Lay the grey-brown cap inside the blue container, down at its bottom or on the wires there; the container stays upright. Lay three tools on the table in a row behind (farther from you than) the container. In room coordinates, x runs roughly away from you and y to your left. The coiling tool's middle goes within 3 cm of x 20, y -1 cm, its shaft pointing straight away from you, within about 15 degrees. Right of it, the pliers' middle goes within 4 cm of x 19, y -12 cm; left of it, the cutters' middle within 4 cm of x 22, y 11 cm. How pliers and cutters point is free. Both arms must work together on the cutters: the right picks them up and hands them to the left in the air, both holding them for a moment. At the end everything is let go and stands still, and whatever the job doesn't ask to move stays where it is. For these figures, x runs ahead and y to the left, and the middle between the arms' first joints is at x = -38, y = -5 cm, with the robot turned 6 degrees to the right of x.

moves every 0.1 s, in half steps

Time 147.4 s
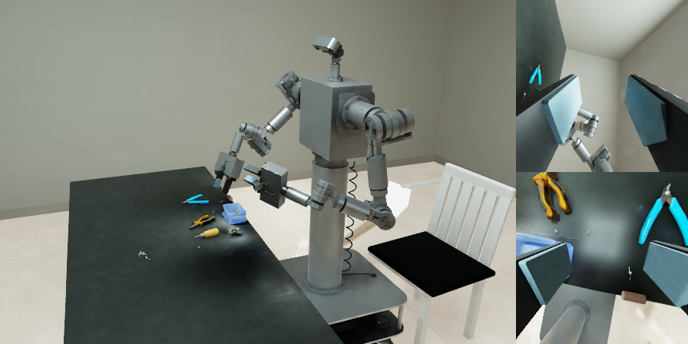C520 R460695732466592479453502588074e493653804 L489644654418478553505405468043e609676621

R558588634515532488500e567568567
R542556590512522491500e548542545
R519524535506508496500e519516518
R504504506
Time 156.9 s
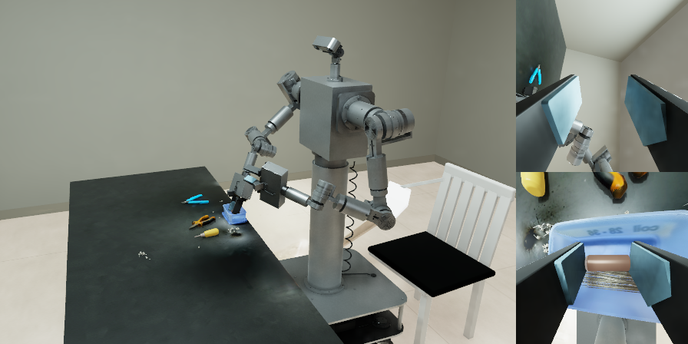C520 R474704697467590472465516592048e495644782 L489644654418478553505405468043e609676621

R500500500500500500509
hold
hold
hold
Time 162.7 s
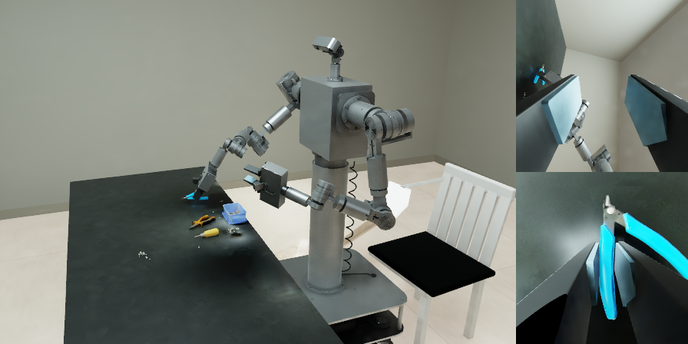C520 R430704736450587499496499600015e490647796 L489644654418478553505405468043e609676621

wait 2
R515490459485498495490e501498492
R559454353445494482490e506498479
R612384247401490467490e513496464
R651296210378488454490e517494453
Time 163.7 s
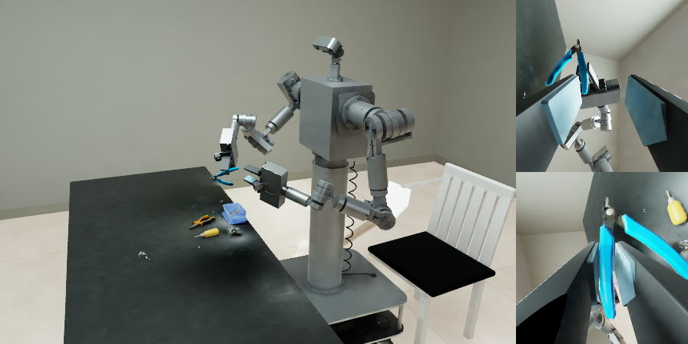C520 R470646669490546412511589545015e494646785 L489644654418478553505405468043e609676621

R530430475476496489490e505498491
R505488498
hold
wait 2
L497500508e497502509
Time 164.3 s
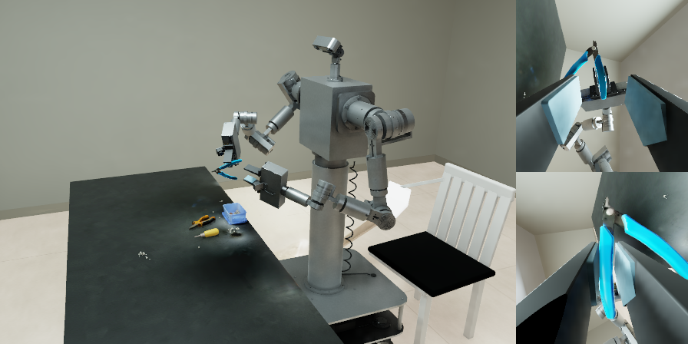C520 R472641667492541409513591540015e495646784 L489644654418478553505405468043e609676622

L491496526e485506531
L479488546e470510553
L473480558502502501500e460508569
L471474558e457504572
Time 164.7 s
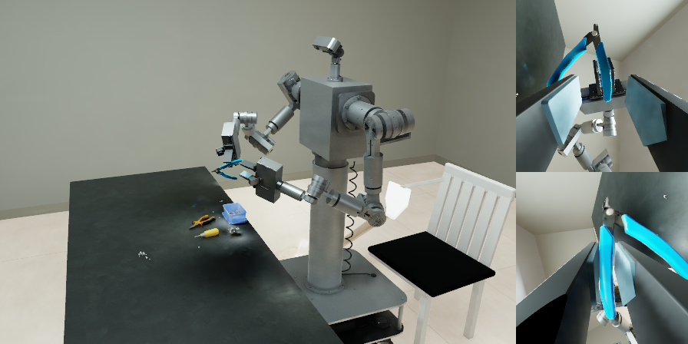C520 R472641667492541409513591540015e495646784 L484642664418478554504405468043e604677632

L473474546503500499500e463500563
L484482528e475498540
L494490511e490500516
hold
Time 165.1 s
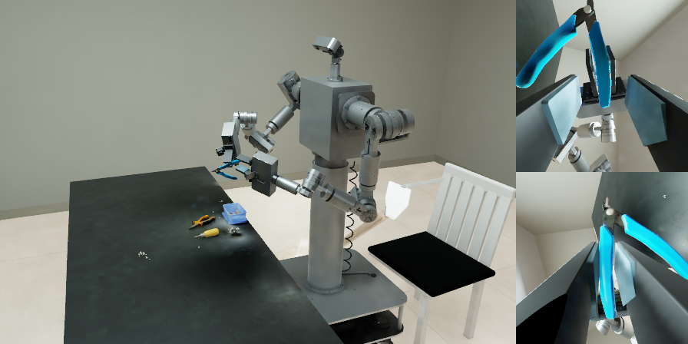C520 R472641667492541409513591540015e495646784 L481639669418478553504406467043e599677640

hold
hold
hold
L500500500500500500460
L500500500500500500460
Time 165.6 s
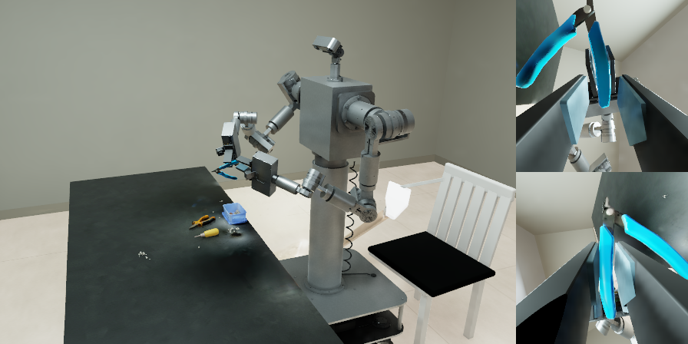C520 R472641667492541409513591540015e495646784 L481639669418478553504406467020e599677640

L500500500500500500473
L500500500500500500489
L500500500500500500489
L500500500500500500489
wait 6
R500500500500500500520
R500500500500500500520
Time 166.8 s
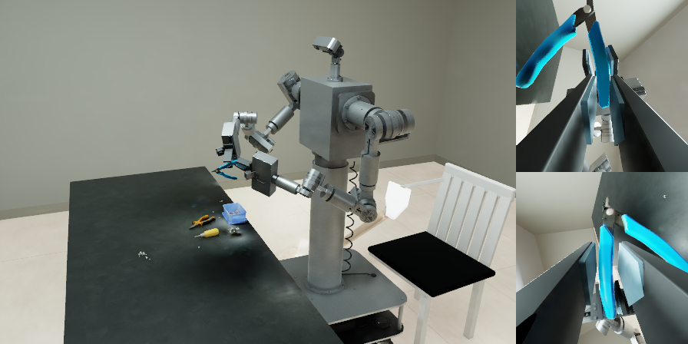C520 R472641667492541409513591540027e495646784 L481639669418478553504406467012e599677640

R500500500500500500512
hold
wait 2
R492488516
R484476533
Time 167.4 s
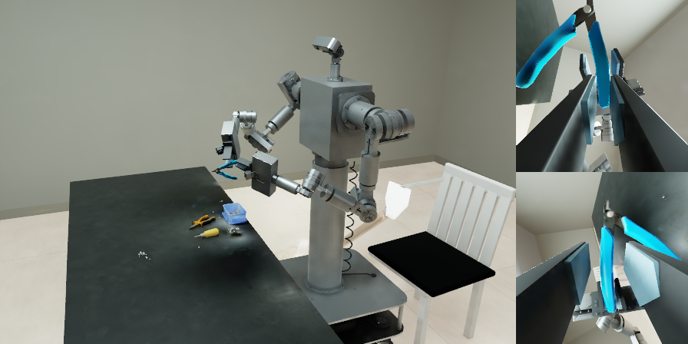C520 R471639669492541409513591540034e493645786 L481639669418478553504406467012e599677640

R474462550
R467454563e455476550
R461446573e451470555
R456444580
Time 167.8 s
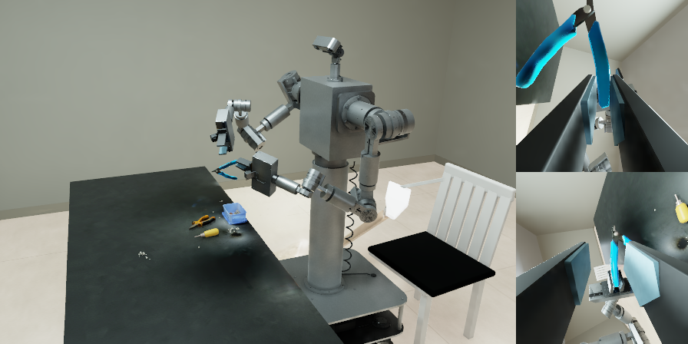C520 R464629683493541409513591540034e486642794 L481639669418478553504406467012e599677640

R473466546
R492490512
hold
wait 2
L496476482485506499490
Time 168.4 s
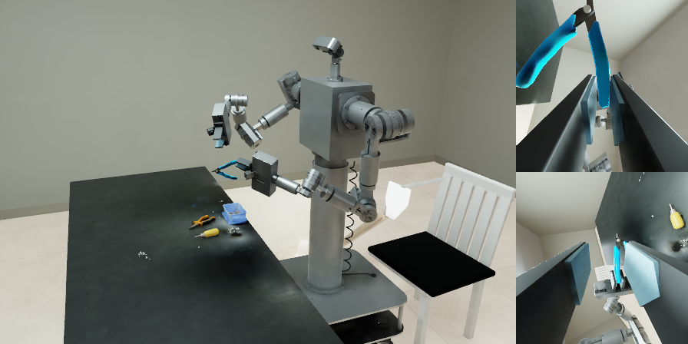C520 R462626687492540409513591539034e483640798 L481638669419480555502405469012e597676637

L489452464471514498490
L485438452466514500490
L485438452466514500490
L487438453467514499490
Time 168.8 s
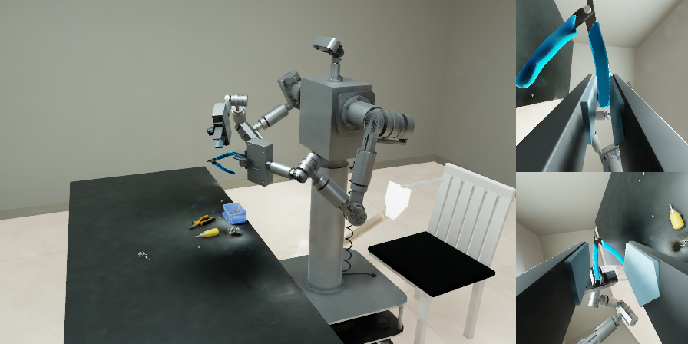C520 R462626687492540409513591539034e483640798 L479627660426496567499400493011e583669617

L487440453467512499490
L491464471480506501490
L495486490
L500500500
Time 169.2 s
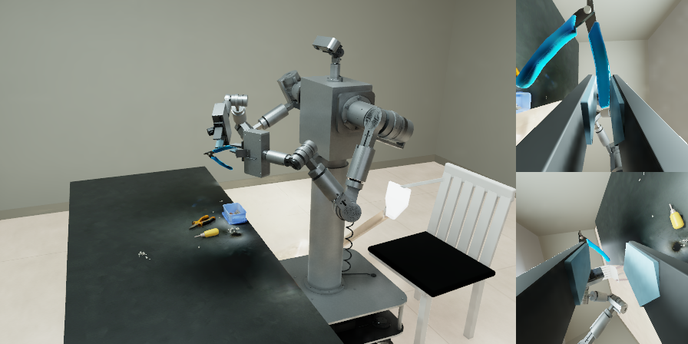C520 R462626687492540409513591539034e483640798 L477620655428504570499400504011e575661605

hold
hold
L494514504496500499490e498498499
L481550510482500496490e493494495
L469598514463502491490e486488491
